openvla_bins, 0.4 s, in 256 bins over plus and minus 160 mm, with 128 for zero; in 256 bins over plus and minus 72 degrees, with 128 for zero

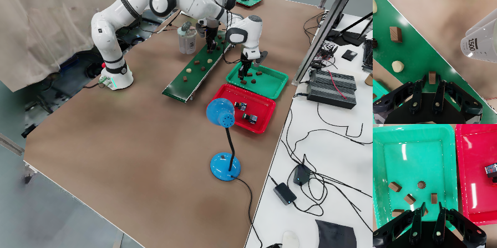R 358 -300 1212, 7 62 79, -61 65 -46, 42. L 162 -506 1321, 1 58 81, -25 -78 57, 39. Camera 861, -2 -58 -81

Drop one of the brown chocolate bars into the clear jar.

128 128 128 128 128 128 121 125 122 124 128 128 128 1
